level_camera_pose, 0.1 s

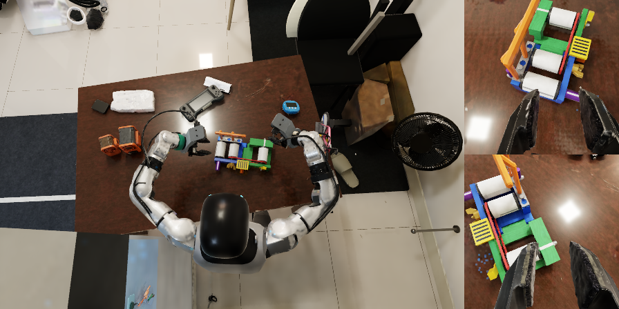R 145 893 371, -62 67 42, 56 1 83, 30. L -104 919 329, 78 62 6, 8 1 -100, 41. Camera 1078, -1 95 31, 100 1 0
R536723343438567542556501583030 L474730332578562506508501400041

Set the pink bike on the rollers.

R544724342446567551570502572030 L476727331579562503504501400040
